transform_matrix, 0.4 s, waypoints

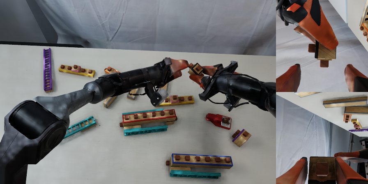R 429 -186 213, 64 62 -45, -73 68 -10, 31. L 434 -123 230, 37 -93 -8, 22 17 -96, 56. Camera -7 -9 758, 55 3 -83, 5 -100 0
right matrix: -0.243 -0.730 0.638 0.429 -0.393 0.676 0.624 -0.186 -0.887 -0.099 -0.451 0.213; gripper: 0.031
left matrix: -0.902 0.222 0.371 0.434 -0.340 0.168 -0.925 -0.123 -0.268 -0.960 -0.076 0.230; gripper: 0.056

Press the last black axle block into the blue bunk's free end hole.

right matrix: -0.015 -0.782 0.623 0.394 -0.722 0.440 0.534 -0.220 -0.692 -0.442 -0.571 0.236; gripper: 0.000
left matrix: -0.744 -0.216 0.632 0.465 -0.665 0.151 -0.731 -0.126 0.063 -0.965 -0.256 0.216; gripper: 0.046
